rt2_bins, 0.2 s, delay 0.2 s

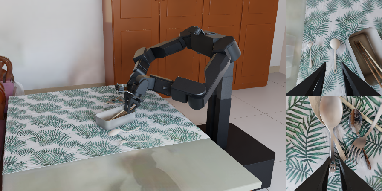R 457 -202 13, 26 -11 -96, -36 -93 1, 23. L 573 183 127, 50 5 -87, 3 -100 -4, 40. Camera 1042 1681 782, -33 -88 -34, -94 35 0

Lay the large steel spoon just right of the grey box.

0 130 128 130 128 126 128 255 128 128 128 128 128 128 151
